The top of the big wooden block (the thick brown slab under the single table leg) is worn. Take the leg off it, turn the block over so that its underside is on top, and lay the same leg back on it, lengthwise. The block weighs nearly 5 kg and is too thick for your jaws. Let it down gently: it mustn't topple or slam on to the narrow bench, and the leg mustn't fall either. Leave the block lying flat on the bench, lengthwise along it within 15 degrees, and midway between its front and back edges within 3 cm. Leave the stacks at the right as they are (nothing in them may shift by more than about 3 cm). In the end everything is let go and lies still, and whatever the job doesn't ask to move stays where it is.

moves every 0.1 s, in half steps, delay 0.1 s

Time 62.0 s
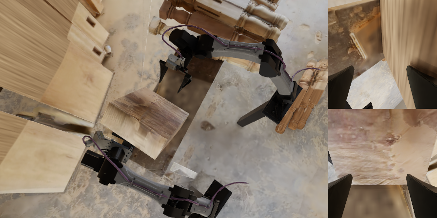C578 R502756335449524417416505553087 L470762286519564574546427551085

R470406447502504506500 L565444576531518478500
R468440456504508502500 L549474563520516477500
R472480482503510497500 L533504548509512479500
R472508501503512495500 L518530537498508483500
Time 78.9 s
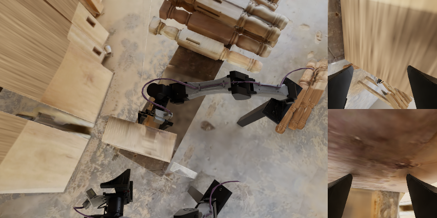C578 R481783290467519408410465525087 L465758247498553585500415553087

R550570383497474484500
R500500500500500500500
hold
R502502493
R503504492
R503504492
R503504492
R503504492
R503504492
R503504492
R503504492
R502504493
R502504493
R504506499
R507510505
R515520514498502494500
R524530522497506487500
R543544519492516470500
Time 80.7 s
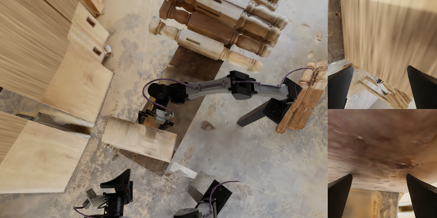C578 R482784289467518407410465526087 L465758247498553585500415553087

R553548518489526457500
R557548517487534445500
R556548513486538441500
R543542516488534447500
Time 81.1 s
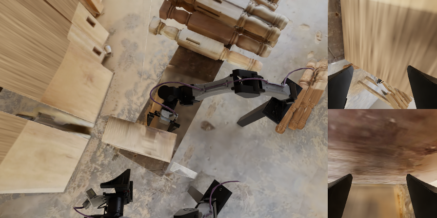C578 R492790289460519410409483537087 L465758247498553585500415553087

R530538519491530455500
R512528524495522470500
R502520524497516481500
R498514523499512490500
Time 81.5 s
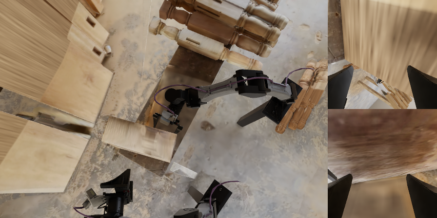C578 R496793288456523413411500545087 L465758247498553585500415553087

R500514521501510492500
R500512521502508493500
R500512521500506494500
R500512518502506496500
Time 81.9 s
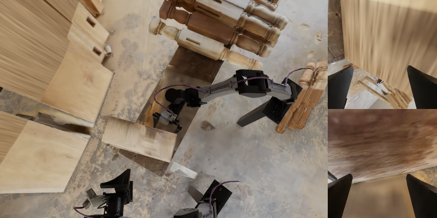C578 R496793289455523414412501547087 L465758247498553585500415553087

R499510514
R499506511
R498500510
R498500510
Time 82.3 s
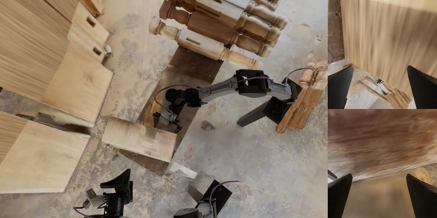C578 R496794290454525415413502548087 L465758247498553585500415553087

R498500507
hold
hold
hold
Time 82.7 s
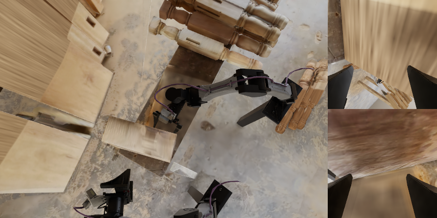C578 R496794291453525415413503549087 L465758247498553585500415553087

hold
R492498488
R482496476
R482492463498496504500
R484490451499494508500
R496502440500492506500
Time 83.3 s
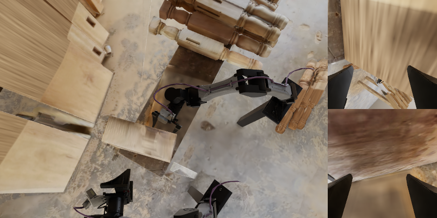C578 R494792289453524415413501549087 L465758247498553585500415553087

R501508436498492504500
R497508429498492504500
R496510419497492505500
R494510410495494504500
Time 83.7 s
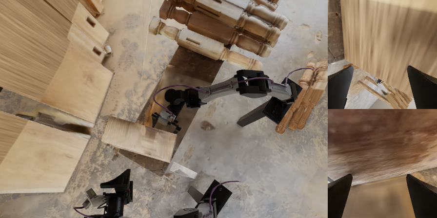C578 R494791288453523415413499549087 L465758247498553585500415553087

R494512405496492501500
R494516405496494498500
R494520407497494500500
R494522413496494501500
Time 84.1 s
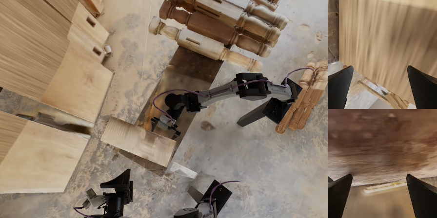C578 R493790282453522415412499548087 L465758247498553585500415553087

R495524417497494500500
R495526420496494498500
R496526422
R497528423
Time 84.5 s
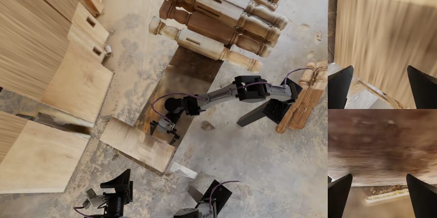C578 R492789278453520414412499548087 L465758247498553585500415553087

R497530423
R498530428499496498500
R501530431
R502530435
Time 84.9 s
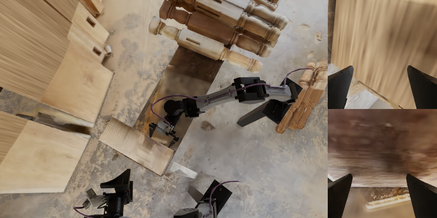C578 R491789276452520414413500549087 L465758247498553585500415553087

R504532434
R503532436498494501500
R500500500500500500500
R500500500
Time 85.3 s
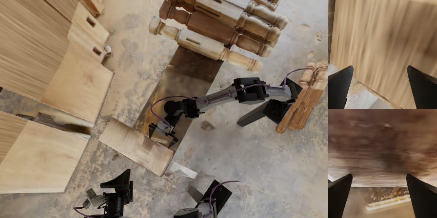C578 R491789276452519415413500549087 L465758247498553585500415553087

R502500496
R500498494
R500498494
R500498494
R500498494
R499498496
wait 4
R499498496
R499498496
hold
hold
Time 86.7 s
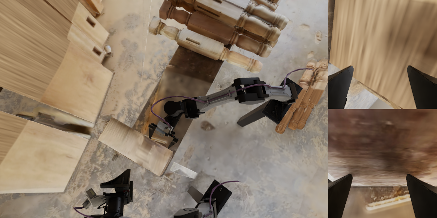C578 R491789275452520415413500549087 L465758247498553585500415553087

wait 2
R502494506
R506488513
R515474529497500500500
R523462546496502495500
R526448554486502483491
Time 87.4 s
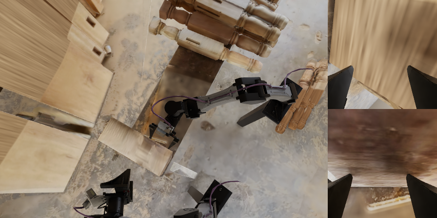C578 R492786276451519415413499549087 L465758247498553585500415553087

R521440561477506470491
R513438552463508450482
R509438538452510435487
R502430524443510428480 L501498502
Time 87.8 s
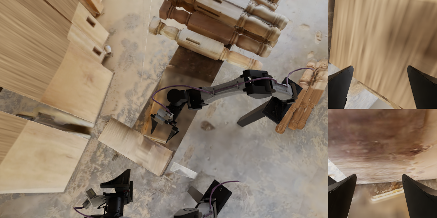C578 R492775285449516415418520553066 L465758247498553585500415553087

R494412521438512424486 L502496506497500500500
R493408522436512423479 L508492512496500498500
R491412526435512419486 L513486518495500497500
R491416526434512417480 L517482525493500498500
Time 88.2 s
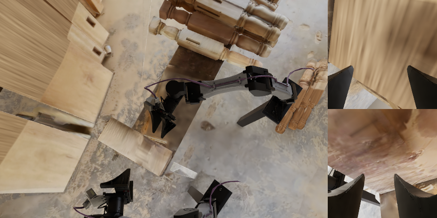C578 R490760287447509416435560547040 L465758247499554584498416554087

R488418526434514417486 L518480527492500499500
R487424527434514417479 L514486520492500499500
R482426528435514416486 L510492512493500498500
R481430530439514423486 L508500512493498498500
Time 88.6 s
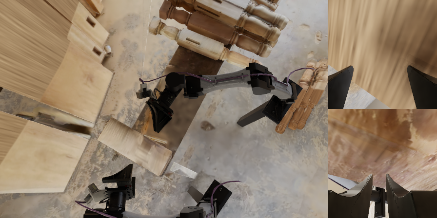C578 R489746289444504417467591527014 L468755251500556583498417556087

R476436531444516429493 L509500513
R479458528457514444491 L510500515
R480472525466512458500 L512498514
R484488521478508474500 L509498513
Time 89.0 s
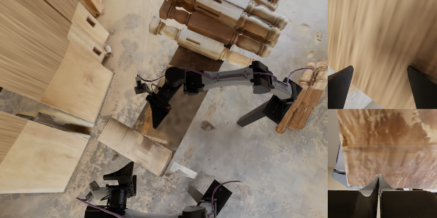C578 R488737291440503420496600506000 L469755253500557582497418557087

R486496520487506485500 L510498515
R487504519492506491500 L512496516
R487504519496506495500 L515494521
R489506520496504495500 L519492528
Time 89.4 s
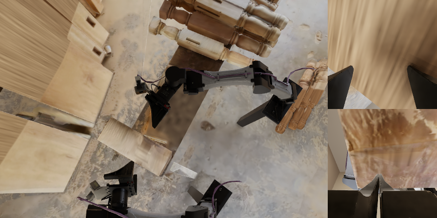C578 R487736291439502420501600502000 L469755253497558581497419558087

R489506520 L523490536
R490508516 L527490543503506497500
R492512509 L532488552505508496500
R493516501 L537486558506508495500
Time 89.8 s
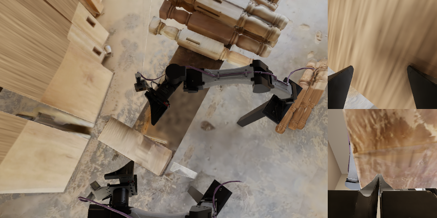C578 R487735294438502422502600500000 L469754254494560580497420560086

R496516498 L539486561506510495500
R496518498 L541488560506508492500
R496518498 L538490554505508493500
R500518503 L535494549505506493500
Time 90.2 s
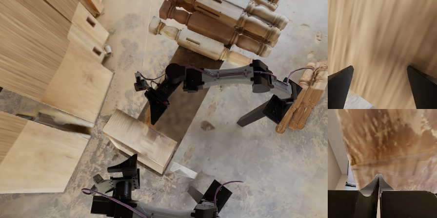C578 R486735294438501422502600500000 L472753261496559581498419559086

R505512506 L532494544503504495500
R510508512 L531496542502504496500
R515510514 L531496542500504494500
R519512513 L533498545502504496500
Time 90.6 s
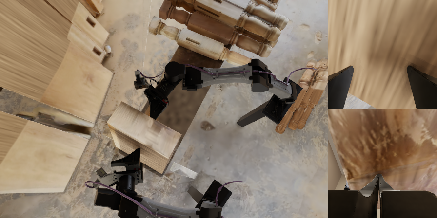C578 R485737298437501422502600500000 L475752266497558581498419558086

R525506505 L533498545502504496500
R531496500 L532500544500504494500
R537486497 L532500541500504494500
R535472486501496504500 L526502530
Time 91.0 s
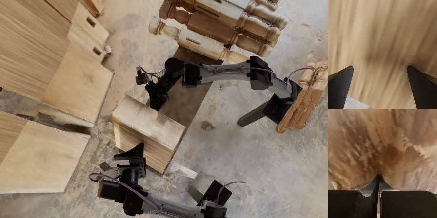C578 R486744304436503424506600500000 L478751271498557582499418557086

R532464475502494506500 L518502518
R528458465501494507500 L512502511
R527458464502494509500 L511502509
R527458464502494509500 L511502509
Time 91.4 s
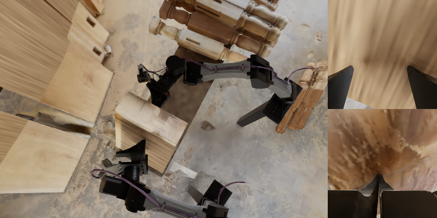C578 R487744306436504424506600500000 L479751273498557582497418557086

R527458464502494509500 L511502509
R525458465502494509500 L509502508
R524458464502492509500 L508502506
R524456464502492509500 L508502506
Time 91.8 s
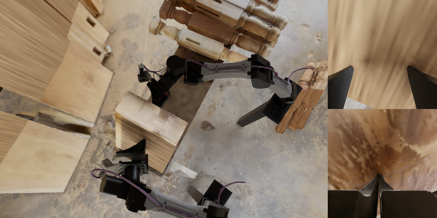C578 R487744306435504424507600500000 L480751273498558582497418558086

R524456464502492509500 L508502506
R529460470502492509500 L507502505
R533462477502492509500 L507502505
R537466482502492509500 L507502505
R538468486501492510500 L504502502
R539470487501490510500
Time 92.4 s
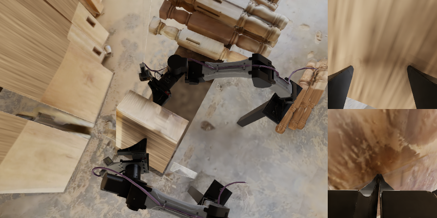C578 R488745308434504425506600500000 L481752274500558582498418558087

R541472489501490507500 L496500495
R542474493502490506500 L493498495
R541476496501490507500 L493498495
R541478496502488509500 L495498497
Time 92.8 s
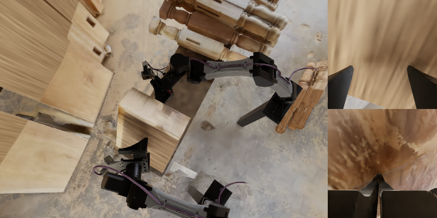C578 R490747310433504426506600500000 L481752275500558582498418558087

R540478495501488507500 L496498498
R539478490501490507500 L496498495498498501500
R538476489502490509500 L498498494497498503500
R537476484502490509500 L499494490494500508500
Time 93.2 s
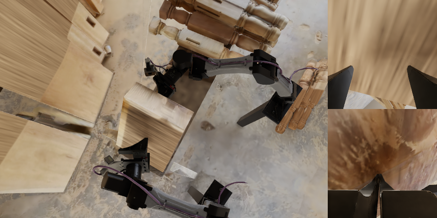C578 R493750315434504425507600499000 L482752275500558582498418558087

R537474482502490509500 L500492484491500511500
R536474477501490510500 L497488479486500517500
R534470476502490511500 L493482474482500526500
R533470471502490511500 L488476468481500533500
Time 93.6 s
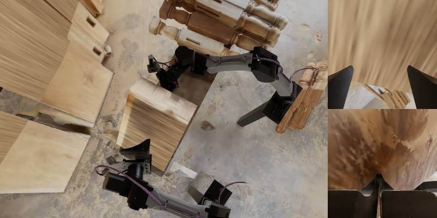C578 R496755321434505425508600499000 L484752272501562579500421562087

R535470467502488511500 L486470465477502538500
R535466464502486514500 L486470462474502538500
R537456460502482517500 L485474461473502539500
R539450459500478521500 L485476461473500539500
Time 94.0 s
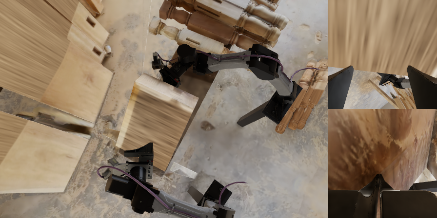C578 R498765327429509430513599500000 L485749268494569572513429569087

R541446462498476523500 L487476461473500539500
R544438468497474521500 L489474459472502538500
R544424475497472524500 L489472459472502538500
R541402480496472530500 L487474461472502538500
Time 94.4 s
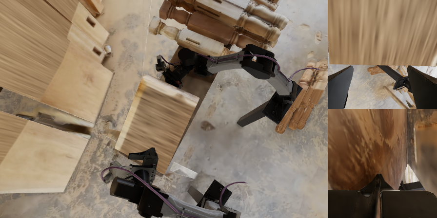C578 R501782330428514432518598501000 L485747262485575564524440576087

R538386486496474532500 L489474462472502538500
R539402493496482530500 L490472461472502538500
R541424502494488524500 L490472461470502536500
R536436508494494518500 L492472460470502536500
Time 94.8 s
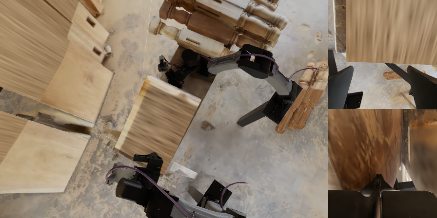C578 R505784332428509432510599503000 L486744257475579556534454582087

R529438509495496515500 L490472458470502536500
R521428506497496515500 L490470458470500536500
R515416505502496517500 L490470458470500536500
R511408501503496519500 L490470458470500536500
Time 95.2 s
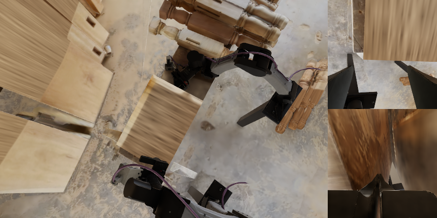C578 R509795336423515437517598502000 L487742252465581547543469585087

R509404498504494520500 L491470455472500535500
R506396495504492523500 L492472457472498532500
R502388490502488527500 L492476460472498529500
R499382477501484528500 L493482464477498525500
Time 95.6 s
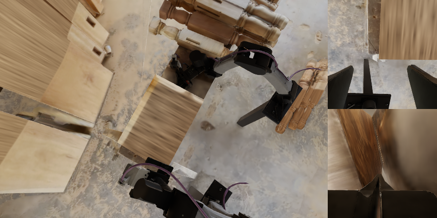C578 R512805342419524447523597508000 L488738248454579540549485586087

R500500500500500500500 L500500500500500500500
R500500500500500500500 L500500500500500500500
R499494498 L497504503
R499494498 L496506498
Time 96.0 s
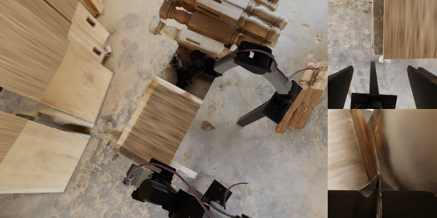C578 R512805342418524447523597508000 L488737247452578539550488586087

R500494497 L496504498
R503498500503498500500 L496504498
R505502503504498499500 L496506498
R511508509509498495500 L495506497
R517514514513496491500 L495504497
R521516516515494490500 L496504498
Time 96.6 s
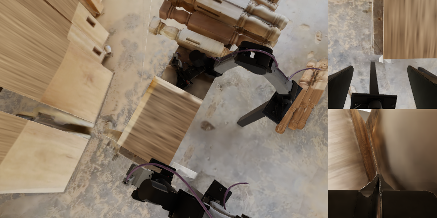C578 R511806343419530449528595511000 L488737247452578539550488586087

R525516520513492491500 L496504498
R500500500500500500500 L496504498
R500500500500500500500 L496504498
L496502498
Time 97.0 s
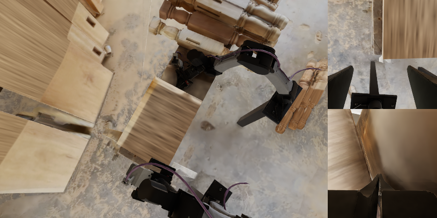C578 R512808344420536452533593515000 L488737247452579539550488586087

R504498499
R502492490497494503500
R502496490497496500500
R502498493
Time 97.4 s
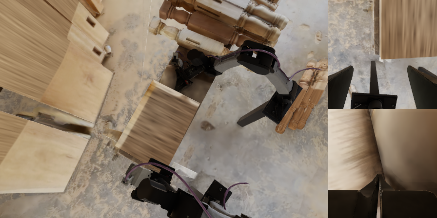C578 R511807344419535452532594515000 L488737247452579538550489586087

R502498493
R502498496
R502500496499496498540
R503500497500496497540
R504502499502496496540
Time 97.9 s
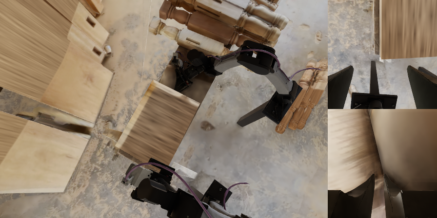C578 R511805345419533451530594514036 L488737247452579538550489586087

R510524494505498488521
R513530494507496486494
R515538495510496487485
R516540497510496487470
